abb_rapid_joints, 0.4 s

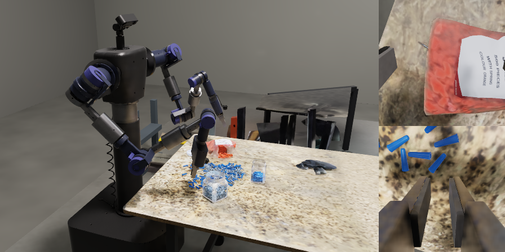R joints 135 -87 -90 -80 8 136 -9, 434 -239 76, -21 -2 -98, 44 -89 -8, 14. L joints 60 95 -61 -116 14 132 -55, 434 309 154, 38 14 -91, 35 -94 0, 86. Camera 937 -1677 874, -32 88 -34, 94 34 0
T_ROB_R: MoveAbsJ [134.6,-87.1,-89.8,-79.5,7.7,135.7,-8.9], vmax, fine, tool0;
T_ROB_R: g_MoveTo 14.5;
T_ROB_L: MoveAbsJ [60.0,94.8,-60.8,-116.1,13.6,132.1,-55.4], vmax, fine, tool0;
T_ROB_L: g_MoveTo 86.2;

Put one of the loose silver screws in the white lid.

T_ROB_R: MoveAbsJ [137.6,-88.0,-91.2,-73.1,6.3,133.1,-11.6], vmax, fine, tool0;
T_ROB_R: g_MoveTo 14.8;
T_ROB_L: g_MoveTo 86.4;
